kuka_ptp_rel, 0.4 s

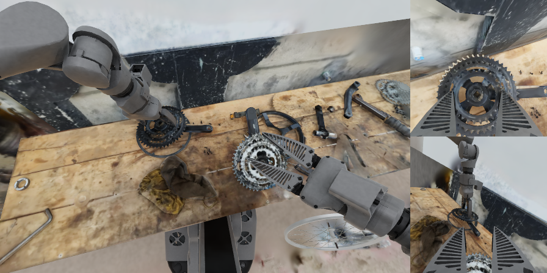R joints -140 -45 26 -153 18 -15 26, 381 -84 220, 65 68 -32, 75 -55 37, 59. L joints -2 55 99 -92 -141 50 47, 552 198 60, 20 -14 -97, -11 -99 12, 95. Camera 211 56 608, 46 -3 -89, -2 -100 2

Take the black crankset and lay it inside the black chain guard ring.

R: GRIP(60.3)
L: PTP_REL {A1 1.83, A2 2.37, A3 -0.03, A4 -4.88, A5 3.01, A6 -4.48, A7 -0.24}
L: GRIP(55.7)
